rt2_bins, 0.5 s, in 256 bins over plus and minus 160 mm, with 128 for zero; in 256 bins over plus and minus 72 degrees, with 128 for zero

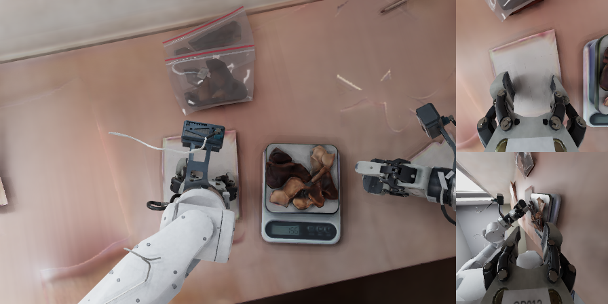R 406 -223 86, 45 82 -36, -8 -36 -93, 43. L 474 32 15, 56 -14 -82, -32 -94 -6, 75. Camera 137 64 1297, 28 -6 -96, -21 -98 0

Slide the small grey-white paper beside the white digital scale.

0 130 139 104 128 128 128 171 122 102 127 128 128 119 103
